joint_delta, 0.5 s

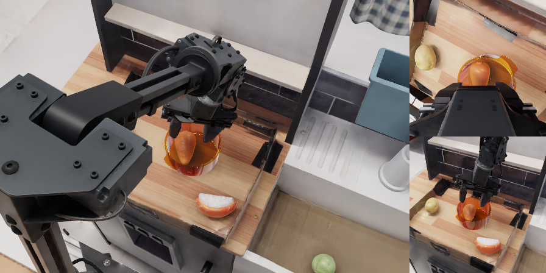R joints -5 10 26 16 62 -40, 278 16 207, -12 25 -96, 44 -86 -27, 41. Camera 2 -149 751, 44 23 -87, 46 -89 0

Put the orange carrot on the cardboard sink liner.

R503509511506485495499
